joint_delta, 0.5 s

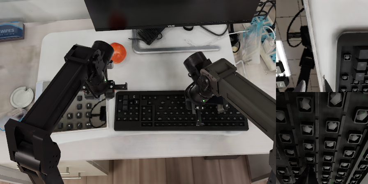R joints 28 106 82 -57 -11 120, 317 -91 25, 0 24 -97, -100 2 0, 0. L joints -19 108 95 -76 -1 -20, 339 184 59, -4 1 -100, 0 -100 -1, 24. Camera 5 7 867, 40 7 -91, 0 -100 -8

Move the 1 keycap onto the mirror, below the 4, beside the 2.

R503511495509493497500 L409580621445504413499
